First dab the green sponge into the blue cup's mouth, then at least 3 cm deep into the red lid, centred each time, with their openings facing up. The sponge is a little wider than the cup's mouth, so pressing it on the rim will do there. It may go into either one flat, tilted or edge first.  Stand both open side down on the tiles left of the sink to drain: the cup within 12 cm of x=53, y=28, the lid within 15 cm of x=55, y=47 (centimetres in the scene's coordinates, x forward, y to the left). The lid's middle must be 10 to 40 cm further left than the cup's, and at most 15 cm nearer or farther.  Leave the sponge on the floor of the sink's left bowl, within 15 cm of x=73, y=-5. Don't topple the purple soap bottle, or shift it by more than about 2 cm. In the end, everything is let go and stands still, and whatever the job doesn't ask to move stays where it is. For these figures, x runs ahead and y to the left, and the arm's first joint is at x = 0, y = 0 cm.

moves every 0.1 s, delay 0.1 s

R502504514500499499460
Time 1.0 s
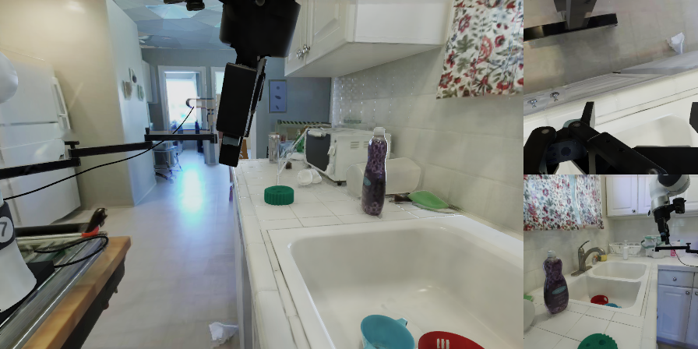C515 R490513328477594525509477597088e395403326

R504509528499499498460
R505509529499499498460
R506511537499499498460
R507512540499500498460
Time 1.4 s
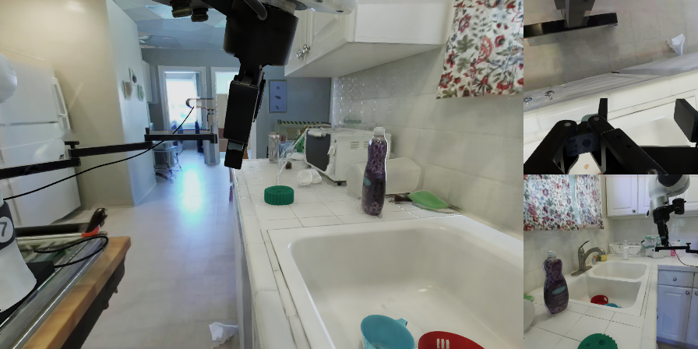C515 R490515333477595523506477597060e395403327

R509513545499500497460
R507511535500501498460
R507511536500501498465
R508512538500501497475
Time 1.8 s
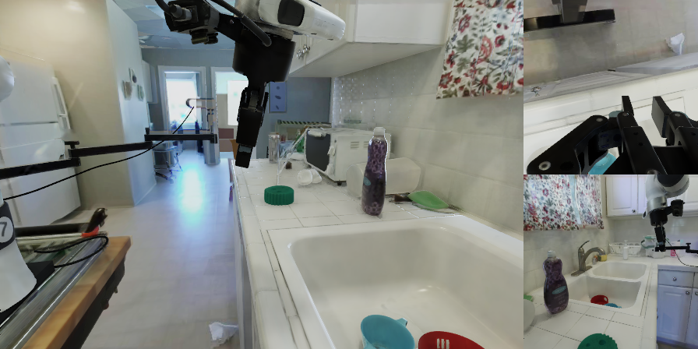C515 R492519344478595522503478598020e397403328

R509513543499500497485
R507510535499501498495
R507511537499501498500
R508512538500501497500
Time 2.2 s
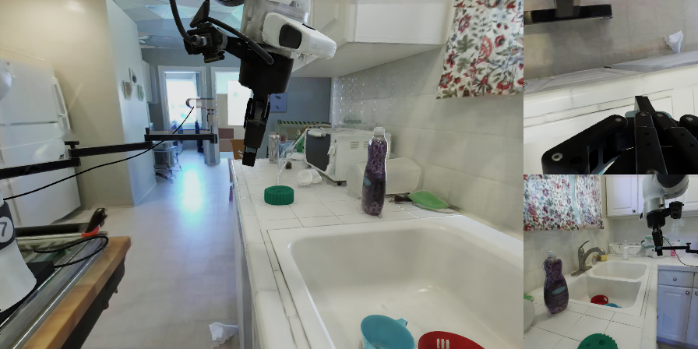C515 R493522355480596520500479598000e400403330

R510513544500500497500
R508510535
R508511537500501498500
R510511539500501498500
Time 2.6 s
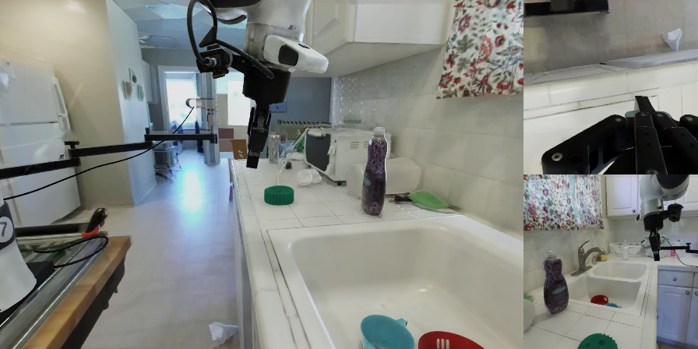C515 R494525366481596519498480598000e403403332

R512511545500501497500
R511508536
R512509539500500498500
R513510541500500498500
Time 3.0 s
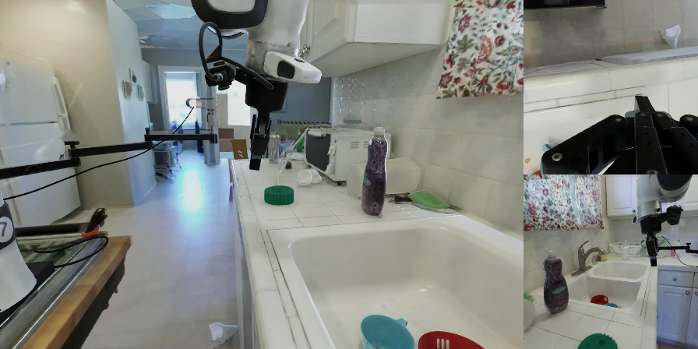C515 R495529376483597518496481598000e406404335

R514512547500500498500
R512509538
R512510540500501498500
R513511541500501498500
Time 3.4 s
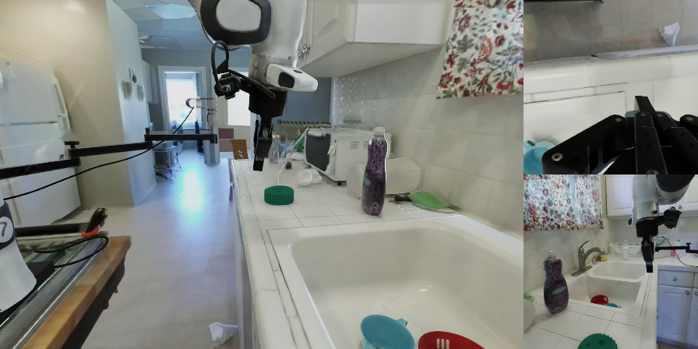C515 R497532386485597517493482598000e411405339

R514512547500500497500
R512509538
R512510539
R513511540499500498500
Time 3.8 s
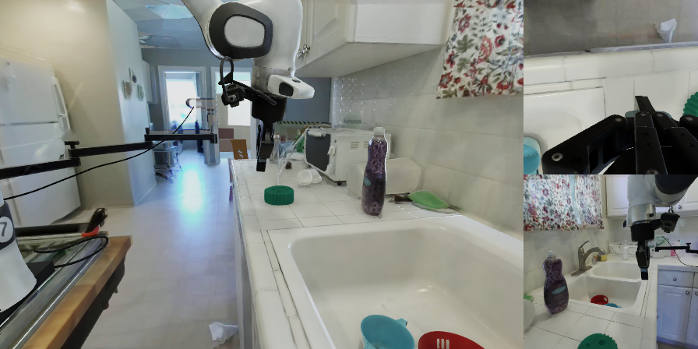C515 R498535398487598517492482598000e415407342

R514512545498500497500
R512510536
R512511538
R514512540498499498500
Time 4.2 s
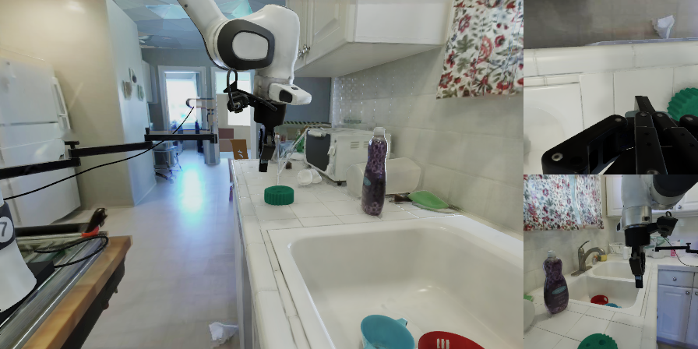C515 R499538408488598516490483598000e420410347

R516513545498499497500
R514511536499499497500
R513512539499500497500
R514512540499500497500
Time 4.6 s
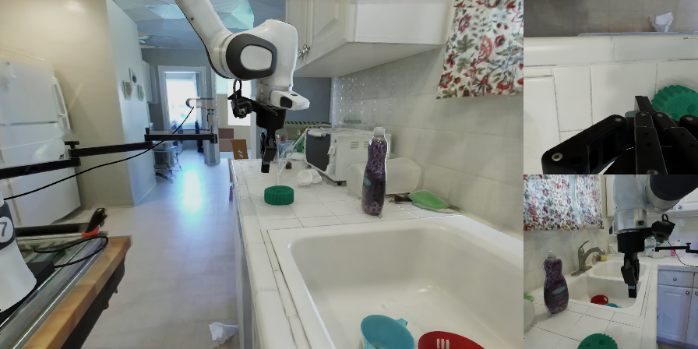C515 R501541419489598515488484598000e425413352

R515513546498499497500
R513510537
R513511540499500497500
R514512541499500497500
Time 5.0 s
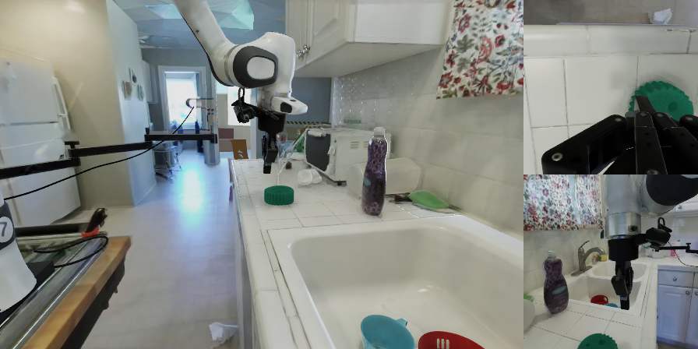C515 R502544429491599513485485598000e429417357

R515513547499499497500
R513510537499500497500
R513512540499500497500
R514513541499499497500
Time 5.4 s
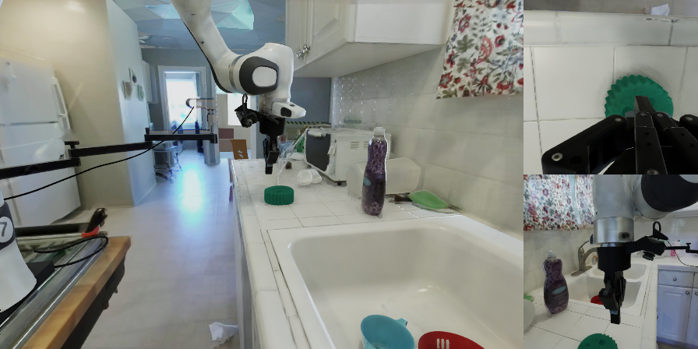C515 R504548440493599513483486598000e433422362

R515513546498499497500
R513510537499500497500
R513510535498500498500
R512509530
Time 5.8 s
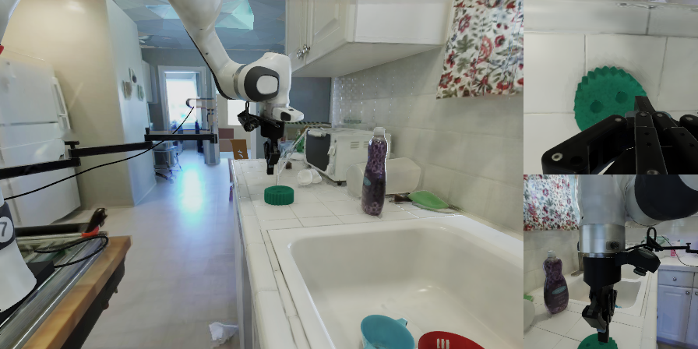C515 R506551451495599512481487597000e436428368

R513507527498500498500
R511507524497500498500
R510506520497500498500
R509504517497500499500
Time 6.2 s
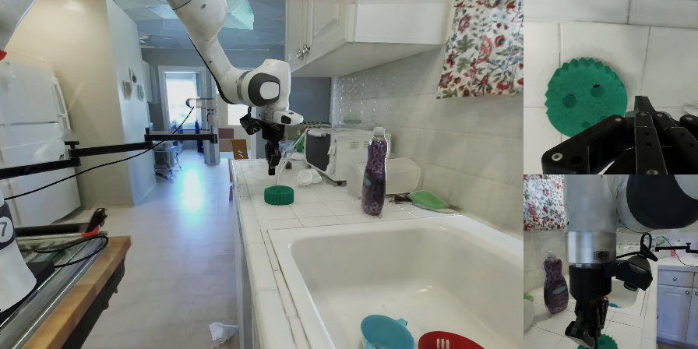C515 R507553459496599513480487597000e438433372

R508502511
R508501509
R508501508497501499500
R508501508497501499500
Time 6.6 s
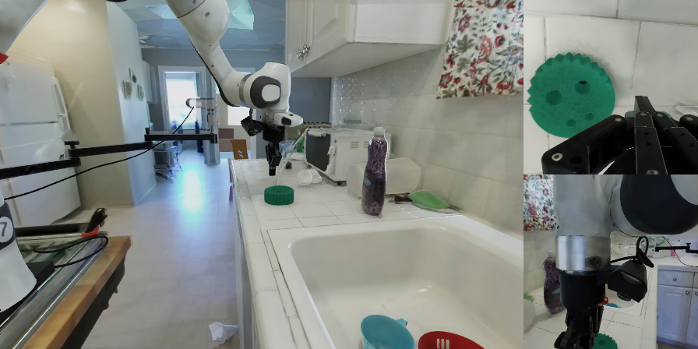C515 R508555462496599512479487597000e439436375

R507502509497501499500
R506502509
R506501506
R506500503
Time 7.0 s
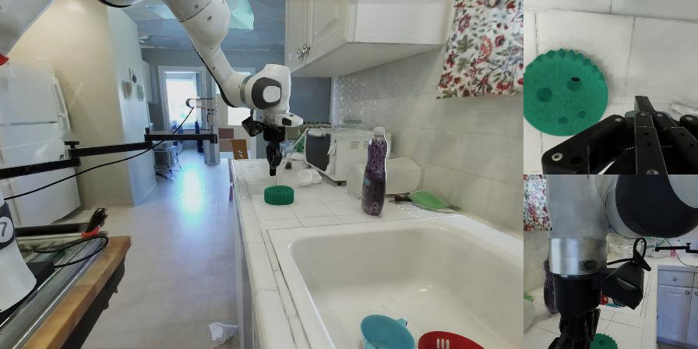C515 R508555465497599512479488597000e440438376

R506499501
R505498500
R504498501
R502499501
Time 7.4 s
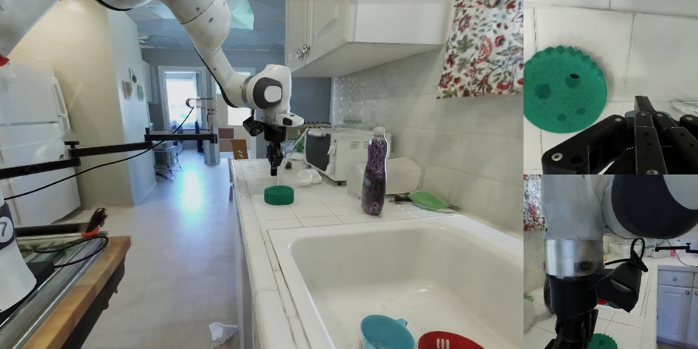C515 R509555465497599511479489597000e440439377

hold
hold
hold
hold
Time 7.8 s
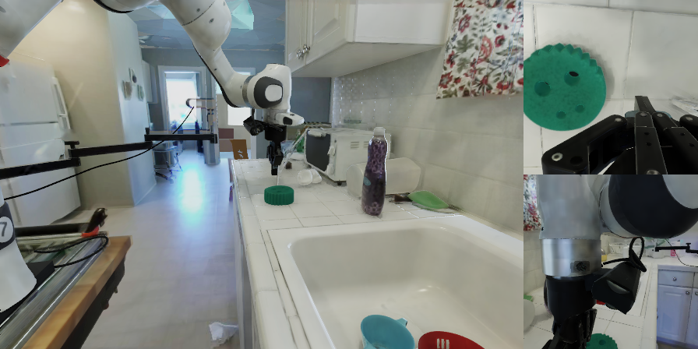C515 R510555466497600510480490597000e440440378

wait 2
R498513500
R497527500501499500500
R496540499
R497548499501498499500
R501535491502498498500
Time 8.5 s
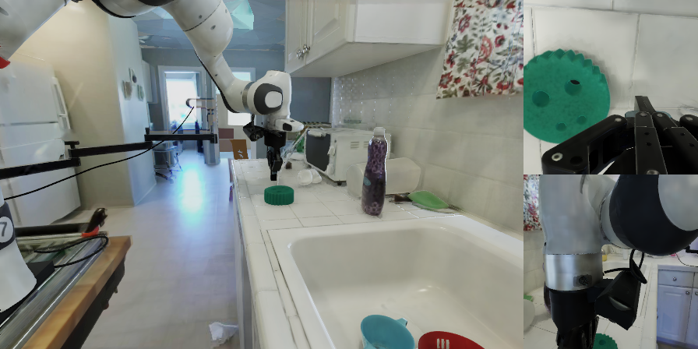C515 R509562465496600508480491598000e441442379

R504520484502498498500
R508505470502498498500
R510497459502498499500
R507494460503498499500
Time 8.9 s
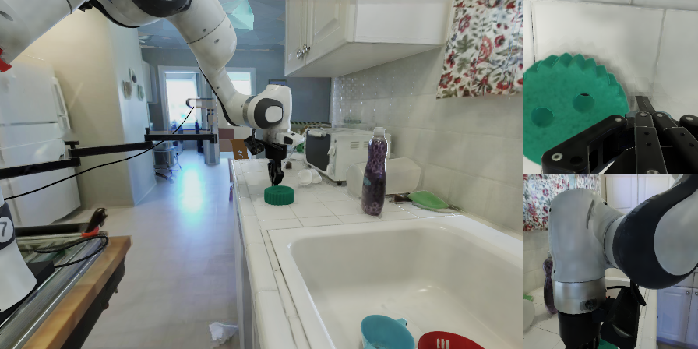C515 R510570461497600508480492598000e443445379

R505492455503498499500
R502491452503498500500
R498491458503498500500
R498491455503498500500
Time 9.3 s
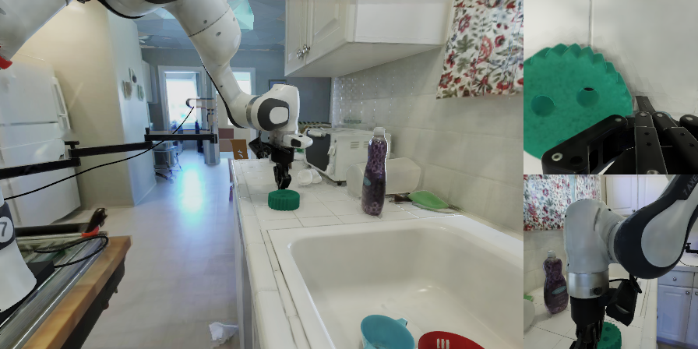C515 R515571449498600507480492598000e444442375

R498491454503498500500
R497491460504498500500
R498491457504499500500
R499491455504499500500
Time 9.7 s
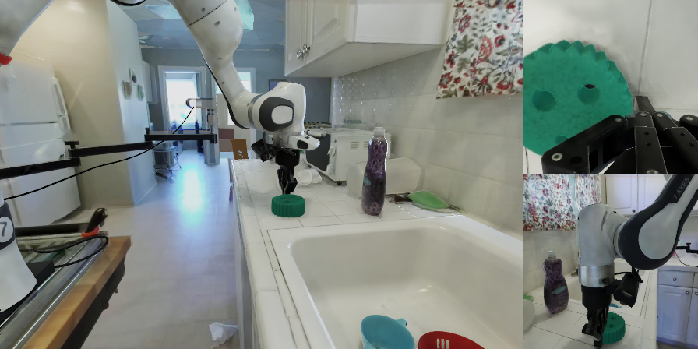C515 R518571437498600507479493598000e445438369

R497492460504499500500
R498492457504499500500
R498492455504499500500
R497492461504498500500
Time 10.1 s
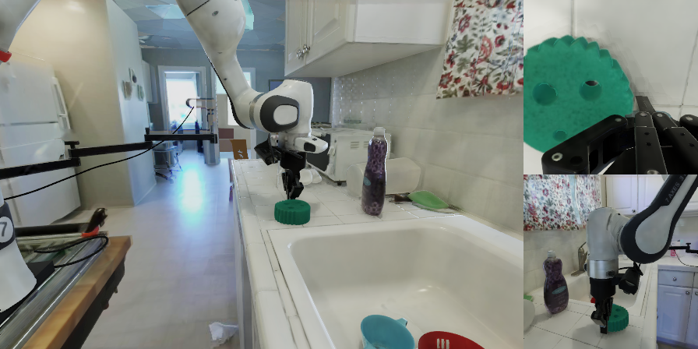C515 R520571425497600507479493598000e446435365

R498492460504498499500
R498491460504499499500
R497492465504499499500
R496492469503499499500
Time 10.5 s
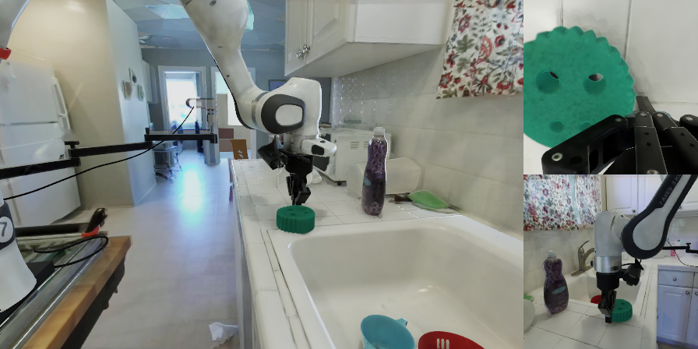C515 R523571414497600507479492597000e446432360

R494492480503499499500
R492492489503499499500
R492492495504499499500
R492493497504499499500
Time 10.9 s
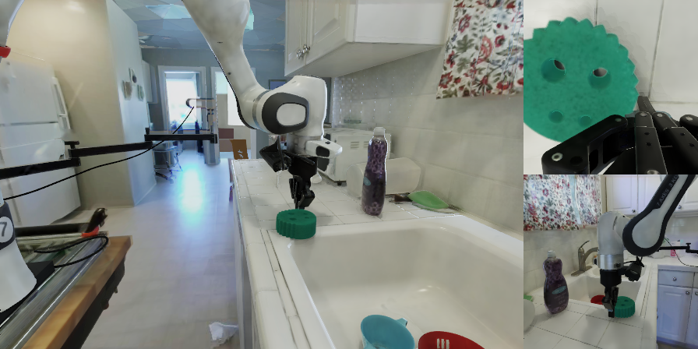C515 R524570408496600507479492598000e446431357

R492492497504499499500
R492491497503499499500
R491476498504499500500
R491462500504499500500
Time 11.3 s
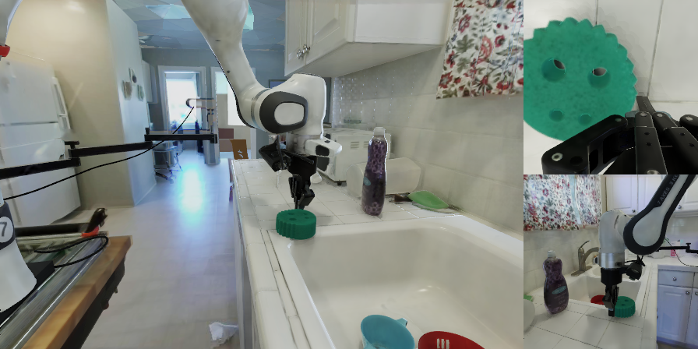C515 R523569408497600509479491597000e445429356

R494462487510498503500
R494467472515497506500
R494480468513497506500
R497487460515496507500
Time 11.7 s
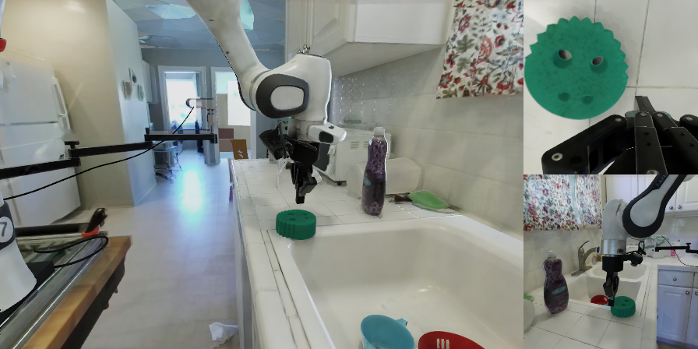C515 R524559406496598519478481596000e442424351

R498490461518496508500
R496492472516496508500
R500491472519496508500
R502490474522495508500
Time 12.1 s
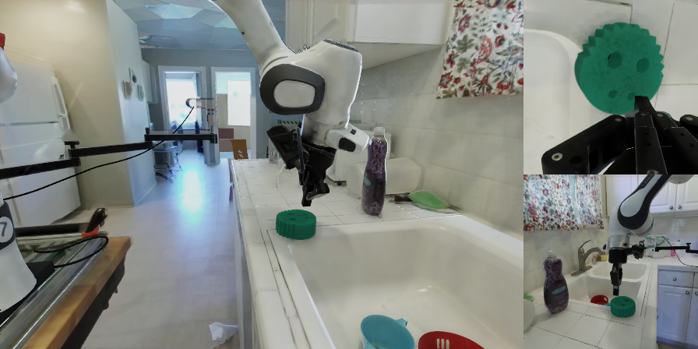C515 R526556393490594534477465591000e443423340

R505490479526495509540
R510492481528495509540
R513500487529495510540
R515508492529495510540
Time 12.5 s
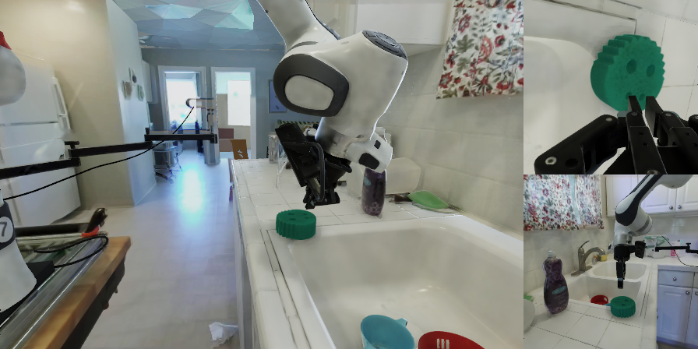C515 R526552384481583553477444580017e446424331

R515518498530495510540
R515524501530495510540
R514528502530495510540
R514528503528496509538
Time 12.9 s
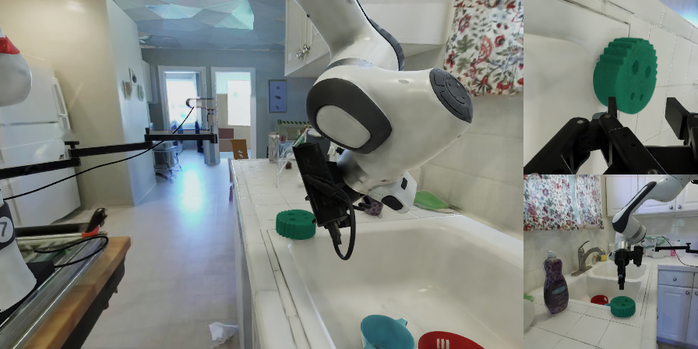C515 R527555380471564571480424561055e455434321

R514524503524497507528
R514520503520498506519
R513515503517499505510
R512511503515499505500
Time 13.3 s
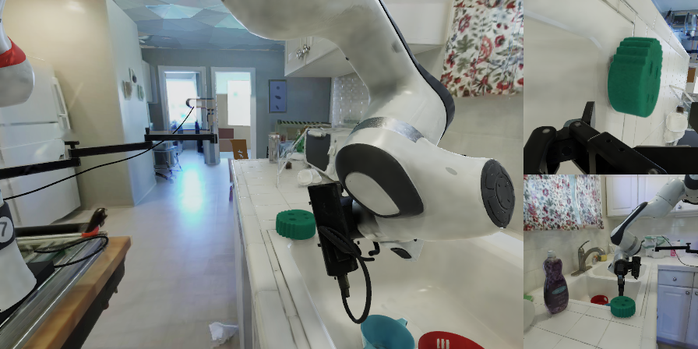C515 R528562379465546581484411543087e463450314

R510509503514499504500
R509509502512499504500
R508509501512499504500
R507510500512499504500
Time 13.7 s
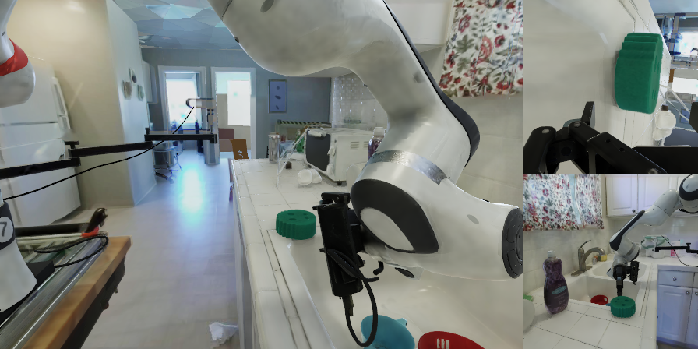C515 R530565379462537585486407534088e466459311

R506508500510499503500
R505507500507500502500
R504504501505500502500
R503502501504500502500
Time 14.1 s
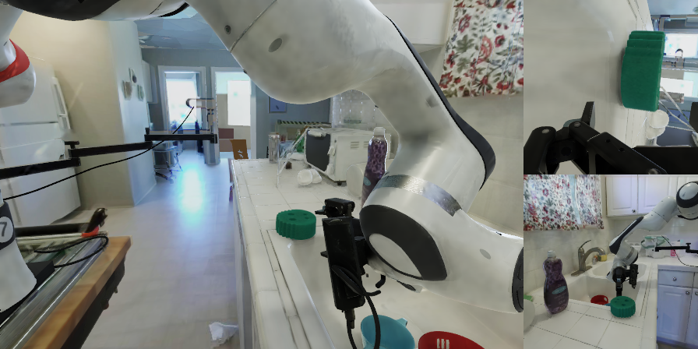C515 R530567379461531587487405528088e468465310

R502500502503500502500
R502501501503500502500
R501502501
R501503500
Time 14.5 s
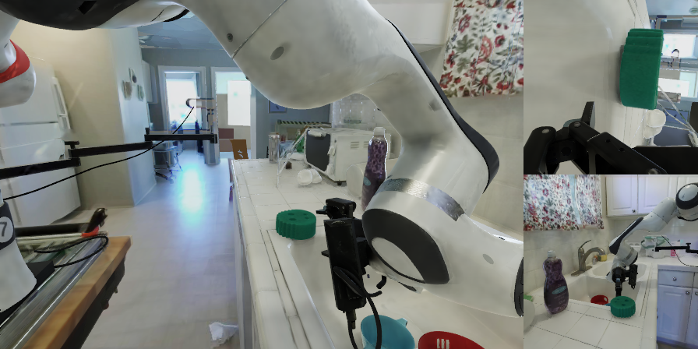C515 R531566379461529587487404526088e468467309

R501502500
hold
hold
hold
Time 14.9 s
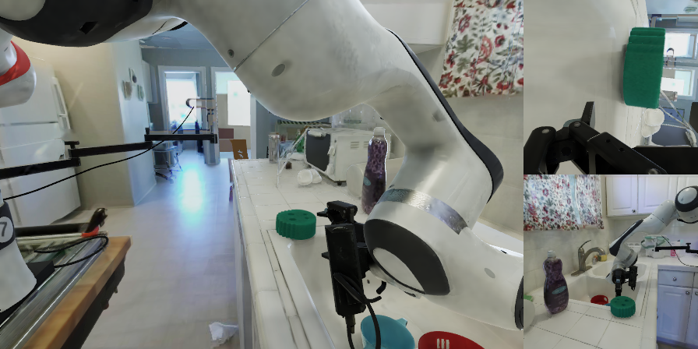C515 R531567379461526588489404524088e468469309

hold
hold
R498500499
R498500499
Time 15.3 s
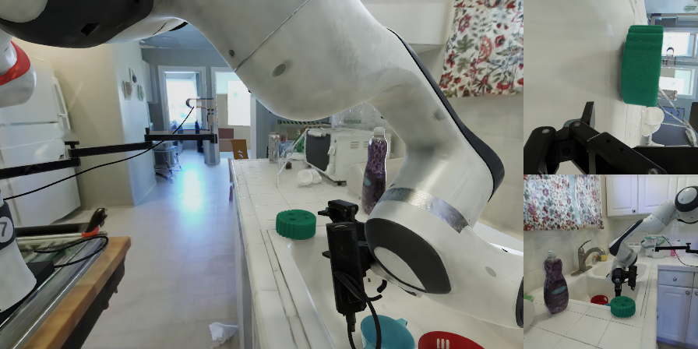C515 R532567379461526588489404524088e468469309

R491501506
R485502512
R476503521
R472505525
R476504521497500498500
R480502517497501497500
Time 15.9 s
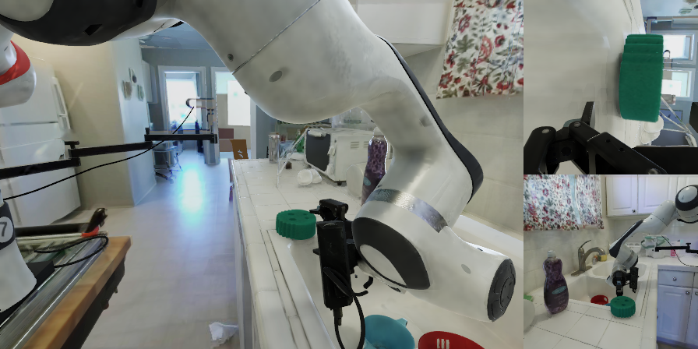C515 R527568384459524588491403523088e468468309

R484501513497501496500
R489500508498501496500
R493500504498502496500
R496501502498502496460
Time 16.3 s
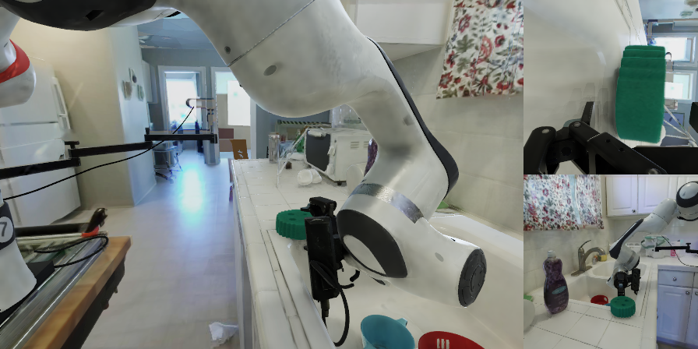C515 R523568388458525587491403524088e468466310

R497501502498502496460
R497501501498502496460
R497501501498502497460
R497501501498501497460
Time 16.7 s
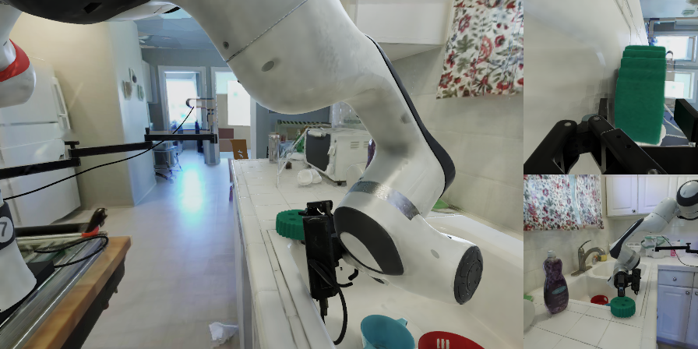C515 R523568388460526588490403524060e468464311

R497501499499500498460
R498501499499500499460
R499502499499500500465
R500502500499500500465
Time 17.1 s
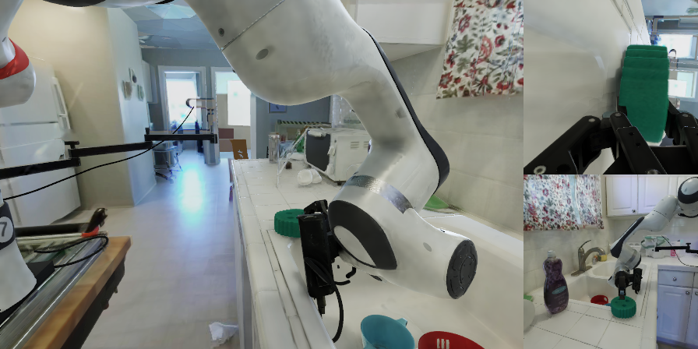C515 R522568388461528588488404525035e467462311

R499502500500500500465
R500502501
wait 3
R500493498
R501485496
R501478494
R501472493
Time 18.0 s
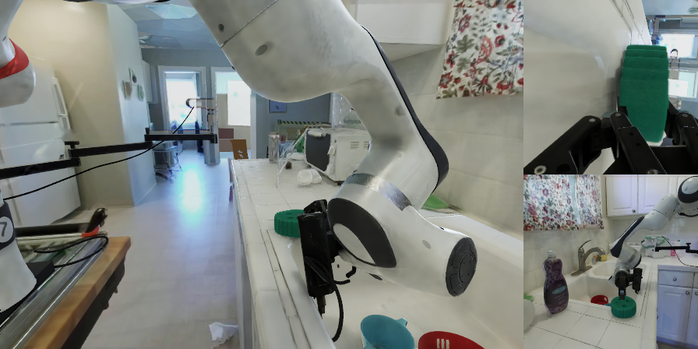C515 R522567388461529588488404526035e467461311

R500475493
R498479494
R497485495
R497488496502499503490
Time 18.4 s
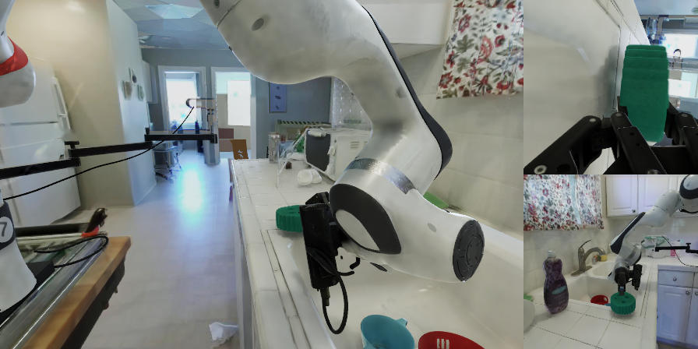C515 R523564387462530587486405527034e466457312

R498490497502500503490
R498490497502500503490
R500491497
R500492498
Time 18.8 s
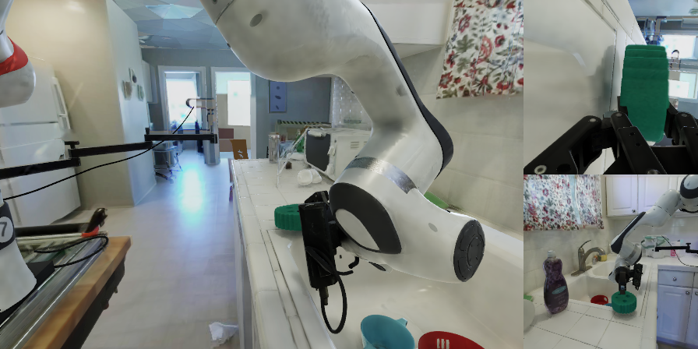C515 R522562387461529587487404526034e465457311

R501494500
R501497502
R501499503
R500500503
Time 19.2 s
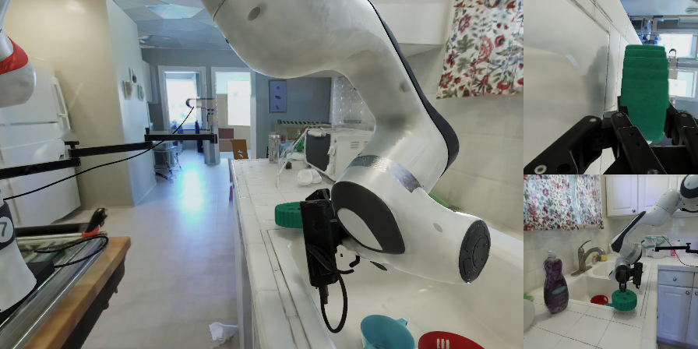C515 R522561386461528588489404525034e465456310

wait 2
R500502499
R500502499
R500502499
R500502499
R500502500
R501502500
R501502500
R509497492494500498490
R517492483489501496490
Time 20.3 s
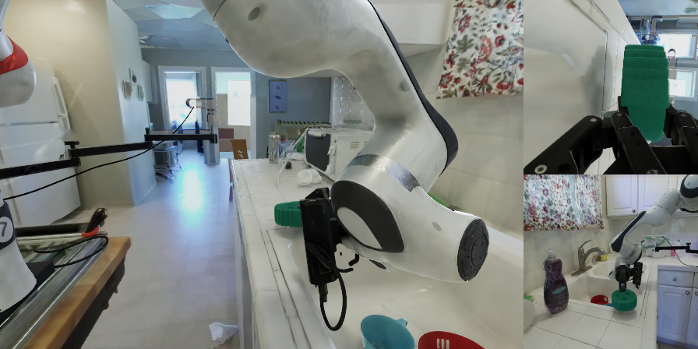C515 R522560386461528588489404525033e465456310

R527487473482502494490
R532483466477502493490
R526485471480501494490
R525489472478501493490
